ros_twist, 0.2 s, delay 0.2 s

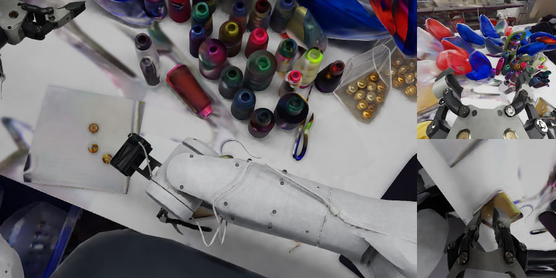R 260 69 55, 2 10 -100, 96 -28 -1, 23. L 462 336 321, 93 -28 -25, -28 -96 3, 120. Camera 199 -6 1025, 16 6 -98, 34 -94 0

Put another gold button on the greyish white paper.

right_twist: {linear: {x: 0.002, y: -0.281, z: -0.003}, angular: {x: -0.14, y: 0.00, z: -0.45}}
right_gripper: {position: 0.022}
left_twist: {linear: {x: 0.000, y: 0.000, z: 0.000}, angular: {x: 0.00, y: 0.00, z: 0.00}}
left_gripper: {position: 0.120}
